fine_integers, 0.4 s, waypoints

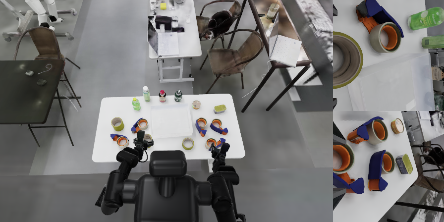R 365 -350 144, 81 -16 -57, -27 -96 -12, 65. L 420 188 101, 72 -7 -69, -9 -100 0, 107. Camera -100 -17 1474, 49 3 -87, 3 -100 -2
36511,-35016,14430,27216,-4659,14505,6495,42047,18776,10150,28483,-1296,12211,10660

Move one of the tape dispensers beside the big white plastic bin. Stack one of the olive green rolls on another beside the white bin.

39354,-39772,13794,28034,-5868,11037,6397,42725,18532,10594,28553,-1418,11925,10660
